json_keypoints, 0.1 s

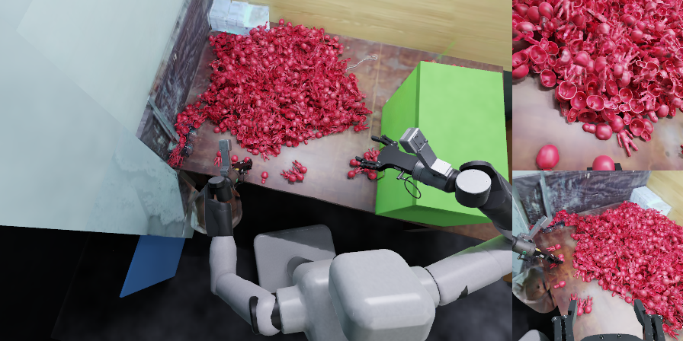R 376 -135 490, 63 51 -58, 66 -75 6, 70. L 521 213 70, 55 -42 -72, -21 -91 36, 27. Camera 168 219 1221, 26 -4 -97, -15 -99 0
{"right": {"points": [300.3, -196.2, 559.7, 346.6, -100.9, 487.4, 406.2, -168.7, 492.8]}, "left": {"points": [455.3, 263.1, 156.6, 516.1, 191.6, 78.3, 526.1, 233.8, 61.4]}}

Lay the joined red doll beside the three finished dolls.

{"right": {"points": [300.2, -196.2, 559.6, 346.5, -100.9, 487.3, 406.1, -168.7, 492.7]}, "left": {"points": [451.5, 285.6, 155.5, 515.9, 209.1, 86.8, 522.2, 239.5, 68.3]}}
